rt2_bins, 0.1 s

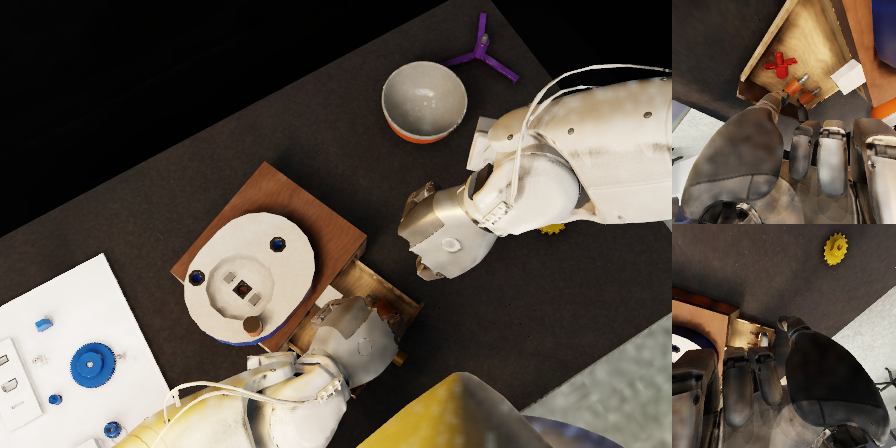R 352 -200 157, 27 -22 -94, -7 -97 21, 27, tips -43 -76 195, -40 -113 198, -22 -78 99, -2 -81 93, 16 -87 81. L 307 -68 62, 25 -15 -96, 34 -91 23, 26, tips -43 78 190, -41 115 195, -20 79 100, 0 81 94, 18 85 83. Camera 222 31 955, 26 -15 -95, -50 -86 0

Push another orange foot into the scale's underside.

0 128 128 128 128 128 128 184 128 128 128 128 128 128 128 128 128 128 128 128 128 128 128 129 128 126 126 129 131 180 128 128 128 128 128 128 128 128 128 128 128 128 128 128 128
